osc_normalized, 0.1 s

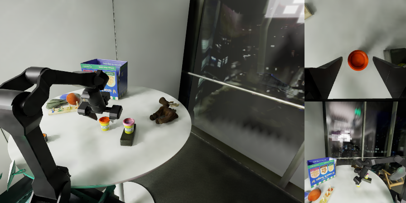R 337 83 55, 37 10 -93, 24 -97 -1, 79. Camera -128 -343 452, 83 34 -44, 39 -92 4

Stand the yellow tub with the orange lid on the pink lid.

[-0.001, 0.001, -0.009, 0.000, 0.000, 0.000, -0.83]
